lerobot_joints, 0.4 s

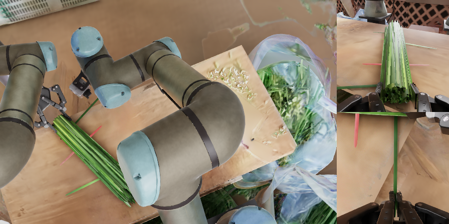R joints 96 -65 109 -134 -91 69, 539 -64 11, -1 0 -100, 88 47 -1, 5. L joints 73 -45 80 -76 -123 -24, 490 86 20, -77 -33 -54, -40 92 0, 46. Camera -16 -32 1353, 30 -13 -95, -39 -92 0
{"right_j1.pos": 95.5, "right_j2.pos": -65.4, "right_j3.pos": 109.2, "right_j4.pos": -133.6, "right_j5.pos": -90.5, "right_j6.pos": 68.5, "right_grip.pos": 6, "left_j1.pos": 73.0, "left_j2.pos": -44.8, "left_j3.pos": 79.7, "left_j4.pos": -75.7, "left_j5.pos": -123.5, "left_j6.pos": -24.4, "left_grip.pos": 53}

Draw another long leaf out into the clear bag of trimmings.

{"right_j1.pos": 93.7, "right_j2.pos": -65.2, "right_j3.pos": 108.6, "right_j4.pos": -133.4, "right_j5.pos": -90.6, "right_j6.pos": 66.7, "right_grip.pos": 5, "left_j1.pos": 73.0, "left_j2.pos": -44.8, "left_j3.pos": 79.7, "left_j4.pos": -75.7, "left_j5.pos": -123.5, "left_j6.pos": -24.4, "left_grip.pos": 48}
